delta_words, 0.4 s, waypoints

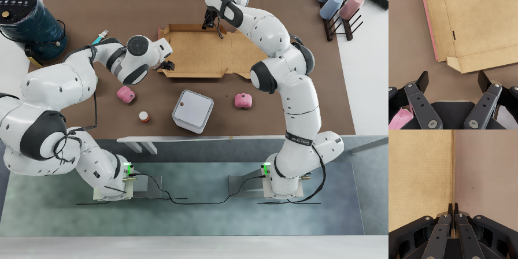R 52 1091 869, -37 93 -6, 0 6 100, 4. L -156 1018 591, 8 94 32, 98 -1 -21, 83. Camera 1131, 0 96 27, 100 0 0

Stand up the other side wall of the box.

R right 1 away 3 ccw 3 close 4 L right 3 down 41 near 36 tipright 3 close 1
